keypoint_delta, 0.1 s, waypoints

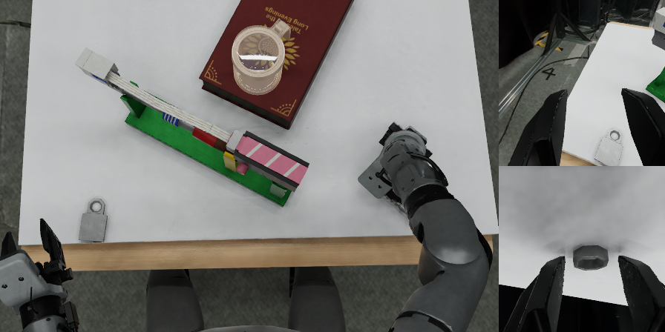R 269 937 218, 30 88 37, -76 -1 65, 41. L -292 744 48, -36 35 86, 92 1 38, 42. Camera 952, 0 98 18, 100 0 0

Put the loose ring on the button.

R502501502496500506501500498 L499500501505498502497499498
